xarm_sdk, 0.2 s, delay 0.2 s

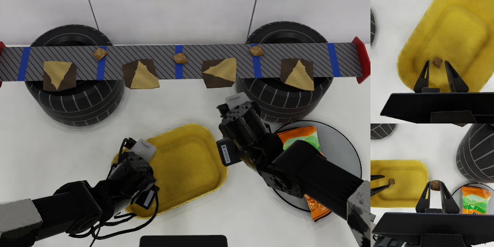R 317 -94 123, 58 24 -77, 39 -92 0, 24. L 251 92 40, 51 -31 -80, -51 -86 0, 39. Camera 5 -2 851, 42 1 -91, 1 -100 0
right.set_servo_cartesian([317.5, -93.8, 123.4, 179.7, -39.2, 23.1])
right.set_gripper_position(214)
left.set_servo_cartesian([251.3, 91.8, 40.4, 179.8, -36.9, -30.6])
left.set_gripper_position(345)

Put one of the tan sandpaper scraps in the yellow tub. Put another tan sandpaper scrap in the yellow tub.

right.set_servo_cartesian([304.6, -35.0, 93.9, 180.2, -39.8, 29.0])
right.set_gripper_position(0)
left.set_servo_cartesian([254.1, 99.8, 105.0, 180.0, -39.4, -29.6])
left.set_gripper_position(377)
